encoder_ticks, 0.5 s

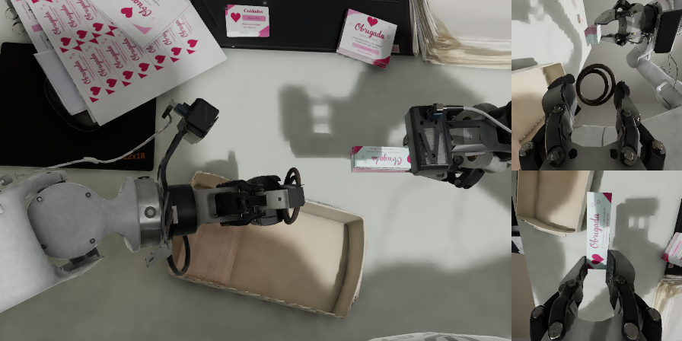R joints -42 -32 40 -116 -18 -42 74, 332 -146 176, -1 46 -89, 100 2 0, 25. L joints 41 -35 1 -102 -38 -34 -19, 284 23 178, 11 -99 -8, -13 -10 99, 50. Camera 153 188 854, 23 -18 -96, -5 -98 18
1574,1685,2509,724,1844,1572,2895,25,2512,1655,2059,888,1615,1666,1832,50

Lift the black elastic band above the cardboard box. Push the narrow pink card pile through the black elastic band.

1662,1679,2408,718,1870,1502,2883,14,2586,1642,2061,829,1539,1700,1971,40
